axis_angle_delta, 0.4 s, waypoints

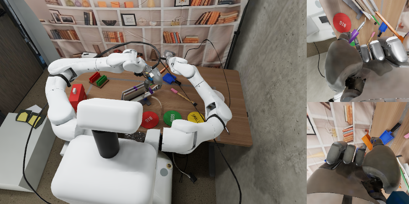R 695 -173 293, 64 -52 -56, -72 -66 -21, 18, tips -61 -152 229, -58 -179 229, -31 -148 132, -10 -150 128, 9 -157 121. L 402 -58 314, 14 39 -91, 59 -77 -24, 12, tips -54 160 214, -57 185 217, -28 156 122, -8 158 118, 12 163 109. Camera -287 -155 1106, 61 7 -79, 11 -99 0

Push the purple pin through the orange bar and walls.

right position: 0.0 0.0 0.0; gripper: 0.0; thumb: 0.0 0.0 0.0; index: 0.0 0.0 0.0
left position: 0.9 4.6 -9.6; rotation: 0.12 -0.69 0.71 13.6; gripper: 0.0; index: 0.0 0.0 0.0; middle: 0.0 0.0 0.0
